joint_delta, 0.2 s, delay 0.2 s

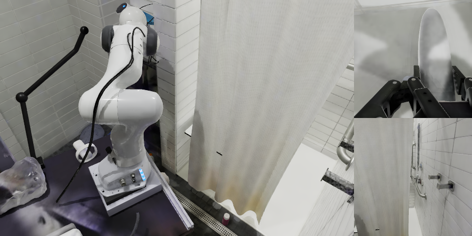R joints 59 68 7 -53 -45 135 -104, 465 738 511, 54 13 -83, 21 -98 -1, 42. Camera -172 -637 1370, 36 62 -70, 86 -50 0

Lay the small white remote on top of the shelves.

R515524488543486497492460
